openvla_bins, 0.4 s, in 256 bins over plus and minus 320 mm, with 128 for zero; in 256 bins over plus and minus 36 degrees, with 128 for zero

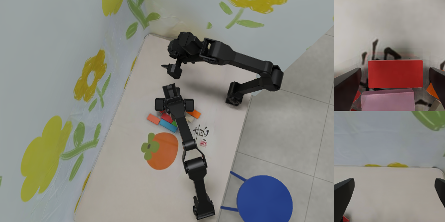R 1 -229 1096, -73 -9 67, 30 -93 21, 86. L 38 -37 1326, 2 -12 99, 100 3 -2, 74. Camera 1316, -1 -21 -98

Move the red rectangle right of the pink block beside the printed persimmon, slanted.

128 128 128 128 128 128 255 128 129 131 128 128 128 217
